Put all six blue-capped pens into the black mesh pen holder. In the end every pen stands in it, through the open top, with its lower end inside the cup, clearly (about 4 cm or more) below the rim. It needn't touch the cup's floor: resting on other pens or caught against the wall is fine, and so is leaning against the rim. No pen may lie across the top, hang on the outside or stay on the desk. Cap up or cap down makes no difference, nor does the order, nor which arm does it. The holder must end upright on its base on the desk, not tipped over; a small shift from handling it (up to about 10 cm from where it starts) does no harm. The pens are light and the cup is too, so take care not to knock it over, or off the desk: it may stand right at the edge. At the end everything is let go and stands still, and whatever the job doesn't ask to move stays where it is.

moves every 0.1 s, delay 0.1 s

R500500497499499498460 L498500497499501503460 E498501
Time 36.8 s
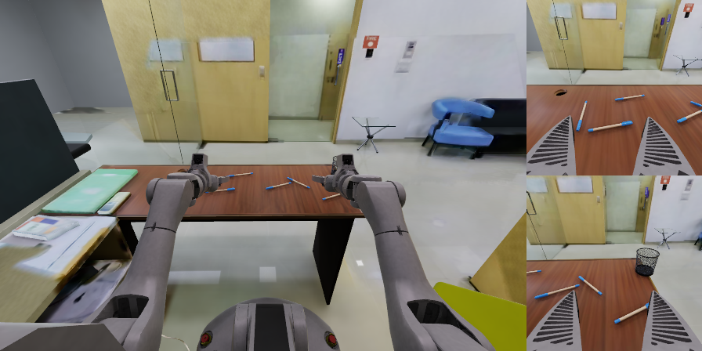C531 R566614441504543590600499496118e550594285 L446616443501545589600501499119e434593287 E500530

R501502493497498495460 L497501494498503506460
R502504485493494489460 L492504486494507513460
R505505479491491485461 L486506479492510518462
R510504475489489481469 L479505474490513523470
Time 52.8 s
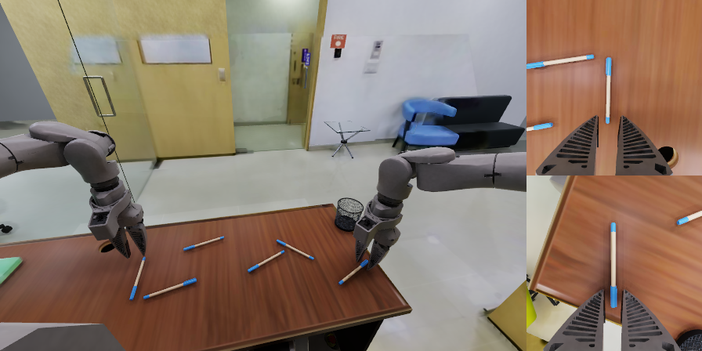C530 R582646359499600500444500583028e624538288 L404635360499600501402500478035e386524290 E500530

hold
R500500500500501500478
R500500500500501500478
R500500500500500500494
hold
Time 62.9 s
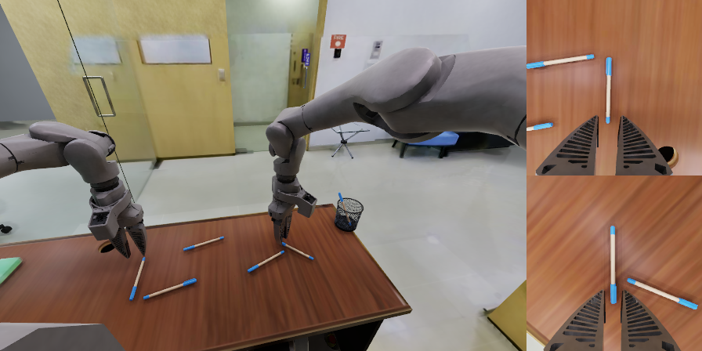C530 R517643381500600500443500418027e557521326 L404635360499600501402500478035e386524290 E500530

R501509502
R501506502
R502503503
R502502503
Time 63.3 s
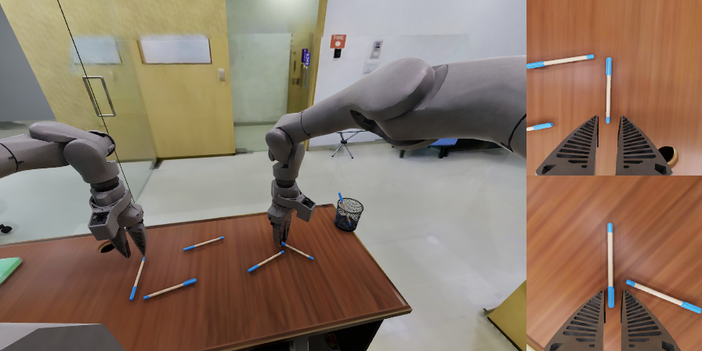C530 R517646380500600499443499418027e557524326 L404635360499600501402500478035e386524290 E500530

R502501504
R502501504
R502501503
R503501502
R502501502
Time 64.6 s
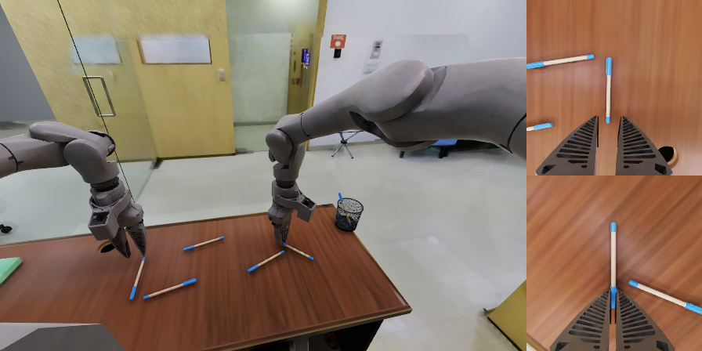C530 R518646381500600500443500418007e557524326 L404635360499600501402500478035e386524290 E500530

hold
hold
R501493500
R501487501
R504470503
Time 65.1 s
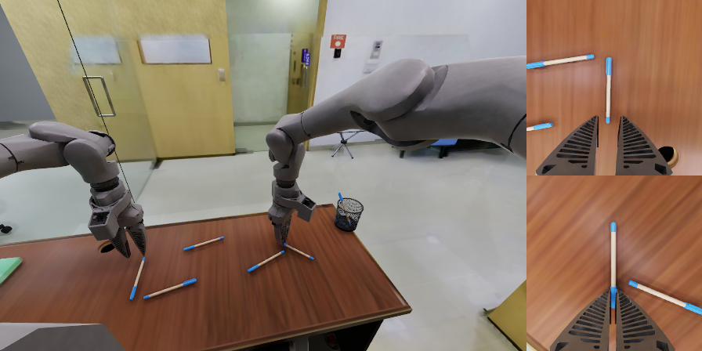C530 R518645381500600500444500417007e558522326 L404635360499600501402500478035e386524290 E500530

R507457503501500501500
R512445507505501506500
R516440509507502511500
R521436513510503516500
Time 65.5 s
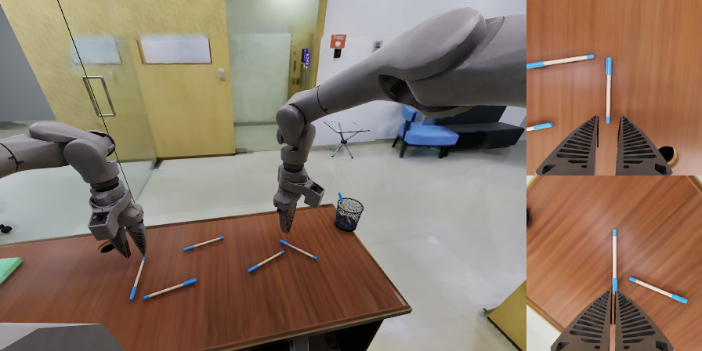C530 R522630382496600503444500417004e568510324 L404635360499600501402500478035e386524290 E500530

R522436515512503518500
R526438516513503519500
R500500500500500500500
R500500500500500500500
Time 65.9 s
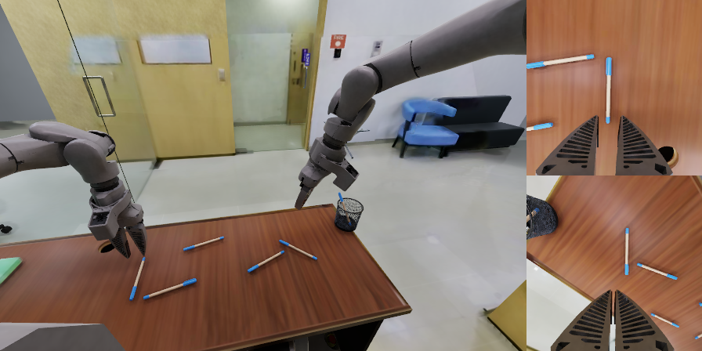C530 R531610388479596517441501420004e595496314 L404635361499600502402500479035e386524290 E500530

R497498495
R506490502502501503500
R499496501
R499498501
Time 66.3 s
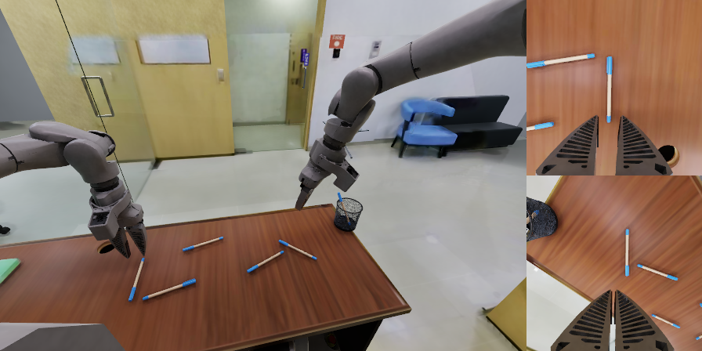C530 R530611386476596516442500419004e595496314 L404635360499600501402500478035e386524290 E500530

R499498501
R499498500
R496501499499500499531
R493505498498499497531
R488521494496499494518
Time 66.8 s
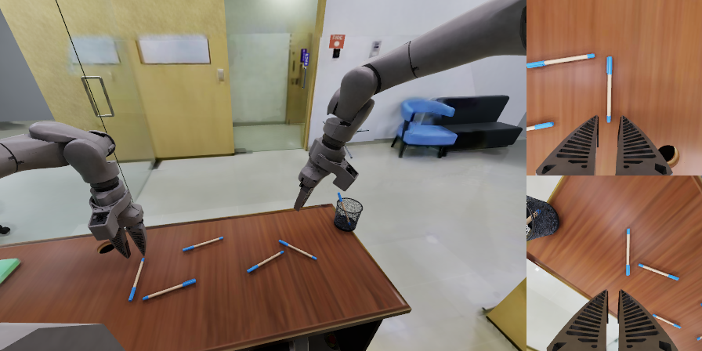C530 R530611387478596517442501418024e593496315 L404635360499600501402500478035e386524290 E500530

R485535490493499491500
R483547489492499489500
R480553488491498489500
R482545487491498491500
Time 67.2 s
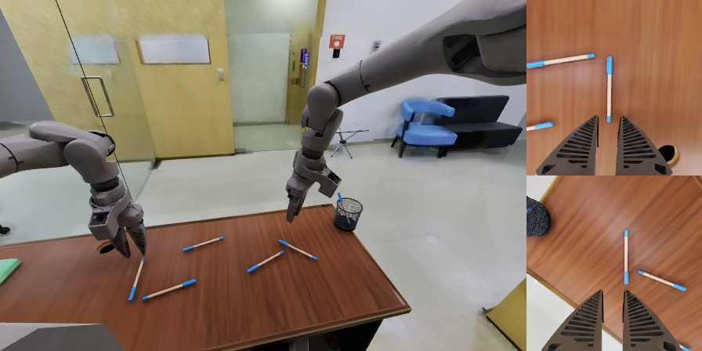C530 R523626385491599507443501418033e576505323 L404635360499600501402500478035e386524290 E500530

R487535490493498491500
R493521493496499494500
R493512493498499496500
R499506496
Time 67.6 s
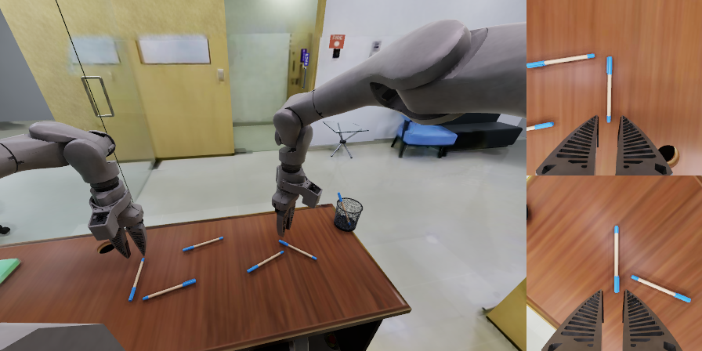C530 R519634383498600501445500417033e562514326 L404635360499600501402500478035e386524290 E500530

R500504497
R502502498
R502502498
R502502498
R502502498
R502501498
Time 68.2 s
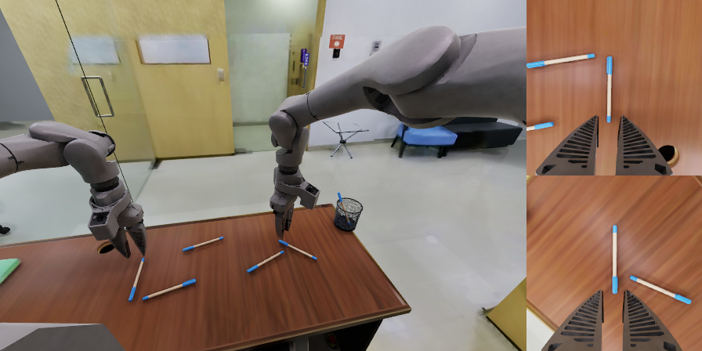C530 R519635382500600501445501416033e560516326 L404635360499600501402500478035e386524290 E500530

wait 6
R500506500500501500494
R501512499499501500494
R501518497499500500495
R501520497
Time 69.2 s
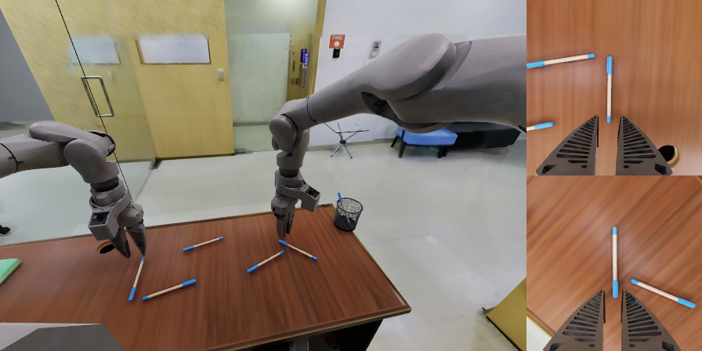C530 R520639382501600500444500417028e560518326 L404635360499600501402500478035e386524290 E500530

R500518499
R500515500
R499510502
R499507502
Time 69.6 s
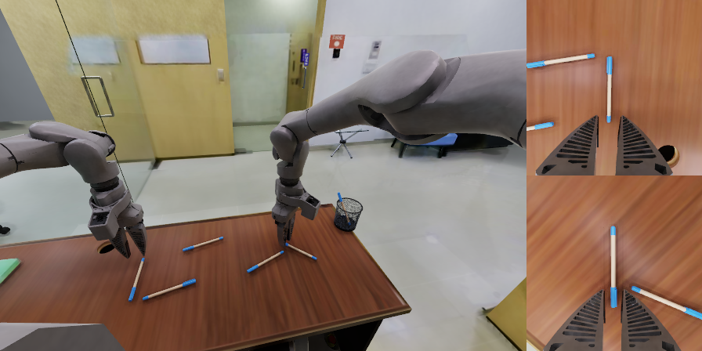C530 R520645381501600499444500417028e560522326 L404635360499600501402500478035e386524290 E500530

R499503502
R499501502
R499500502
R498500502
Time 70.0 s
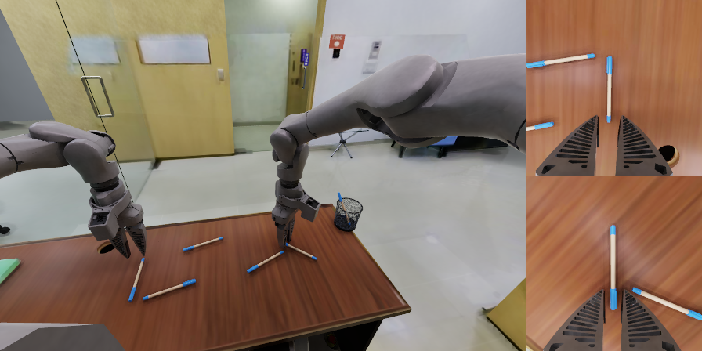C530 R521646381501600500445500417028e559523326 L404635360499600501402500478035e386524290 E500530

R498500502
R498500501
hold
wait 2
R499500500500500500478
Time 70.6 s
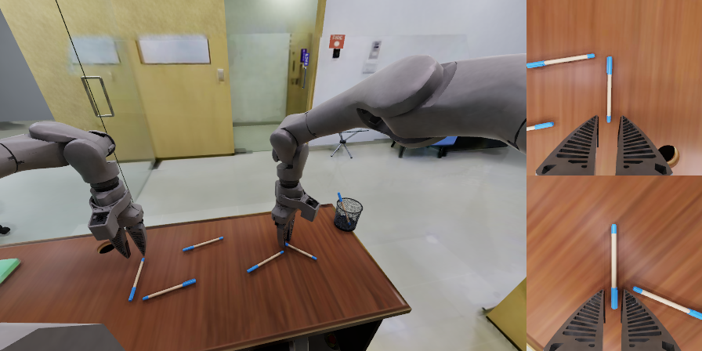C530 R520646381501600500445500417028e559523326 L404635360499600501402500478035e386524290 E500530

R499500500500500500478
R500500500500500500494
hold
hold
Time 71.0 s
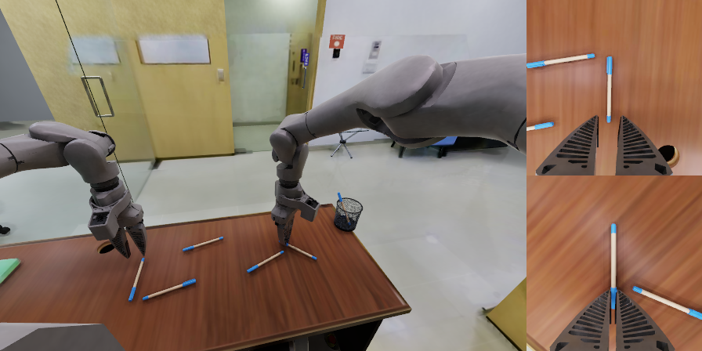C530 R520646381501600500445500417007e559523326 L404635360499600501402500478035e386524290 E500530

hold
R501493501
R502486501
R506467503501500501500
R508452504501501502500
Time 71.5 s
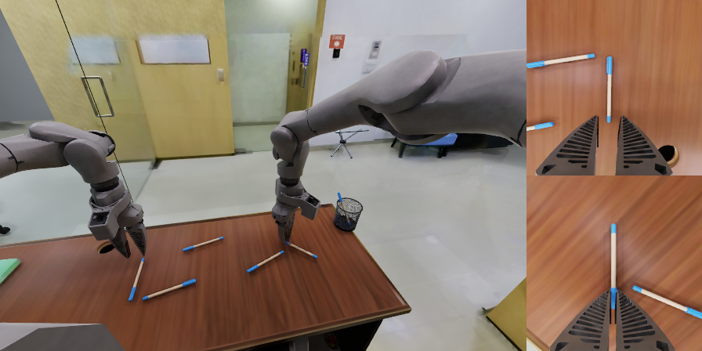C530 R521643381500600500445500416007e562519326 L404635360499600501402500478035e386524290 E500530

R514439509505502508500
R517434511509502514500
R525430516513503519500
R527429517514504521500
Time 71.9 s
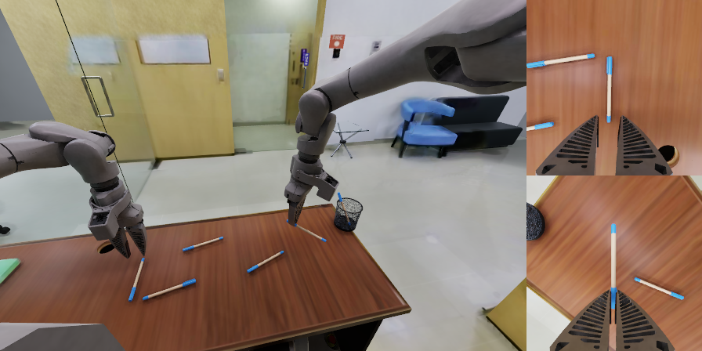C530 R527622383488599508444500417007e580503321 L404635360499600501402500478035e386524290 E500530

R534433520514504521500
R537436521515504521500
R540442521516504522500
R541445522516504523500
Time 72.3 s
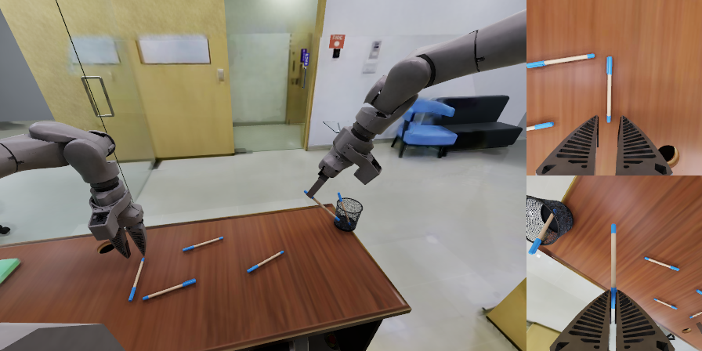C530 R543595392459586530440500420007e614499298 L404635360499600501402500478035e386524290 E500530

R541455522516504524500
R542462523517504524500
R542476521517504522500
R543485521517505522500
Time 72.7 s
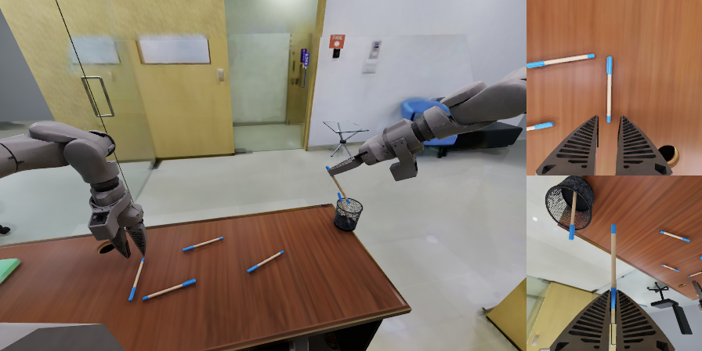C530 R557582399439564547438500421007e629511279 L404635360499600501402500478035e386524290 E500530

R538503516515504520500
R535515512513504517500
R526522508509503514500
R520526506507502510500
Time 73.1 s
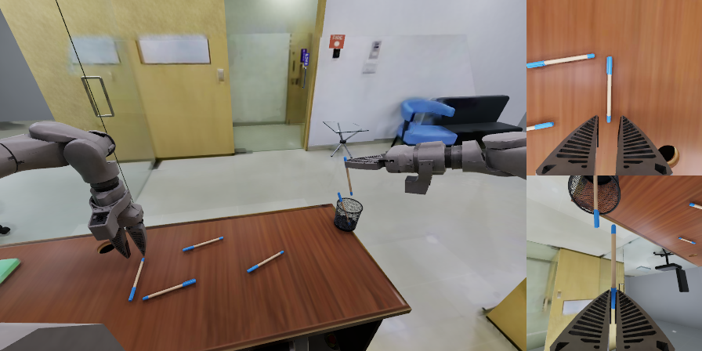C530 R571580406429534561434500424007e632525271 L404635360499600501402500478035e386524290 E500530

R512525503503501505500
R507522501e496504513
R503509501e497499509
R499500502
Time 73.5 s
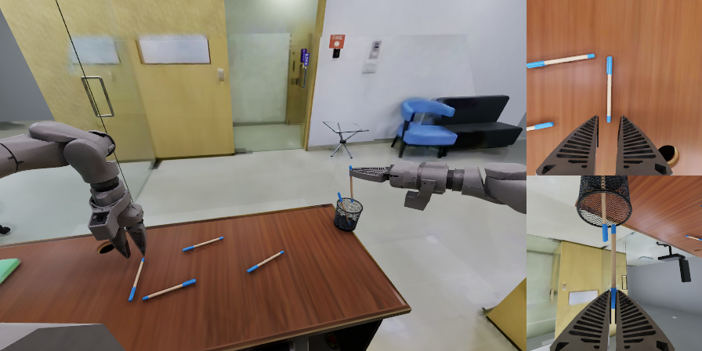C530 R576589407428527564433498425007e630530275 L404635360499600501402500478035e386524290 E500530

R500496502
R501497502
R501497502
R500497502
